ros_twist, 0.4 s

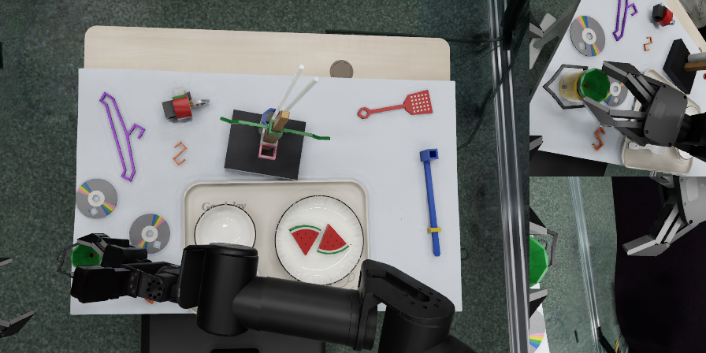R 194 275 93, 13 84 -53, 99 -15 1, 52. L 153 363 126, 29 -65 -71, -91 -41 0, 86. Camera 298 16 867, 6 -8 -100, 1 -100 8

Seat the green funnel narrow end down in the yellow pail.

right_twist: {linear: {x: 0.000, y: 0.000, z: -0.015}, angular: {x: -0.02, y: 0.00, z: 0.01}}
right_gripper: {position: 0.011}
left_twist: {linear: {x: 0.000, y: 0.000, z: 0.000}, angular: {x: 0.00, y: 0.00, z: 0.00}}
left_gripper: {position: 0.087}
